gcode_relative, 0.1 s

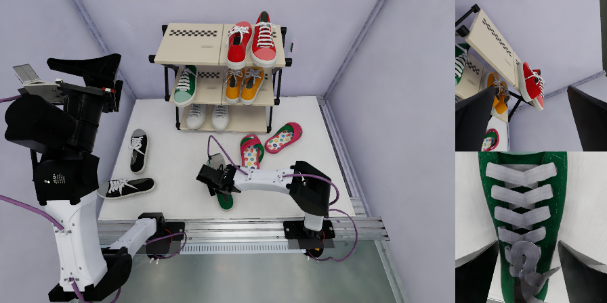R 182 50 39, 48 15 -86, 33 -94 2, 72. L 266 275 568, 98 0 20, -18 -44 88, 87. Camera -113 16 849, 50 1 -86, -1 -100 -1

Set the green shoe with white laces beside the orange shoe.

T1 G91 G1 X-0.3 Y-0.6 Z13.5 A-0.3 B0.3 C0.6 S31.7
T2 G91 G1 X-1.4 Y-5.2 Z-9.4 A0.1 B1.3 C-2.7 S88.0
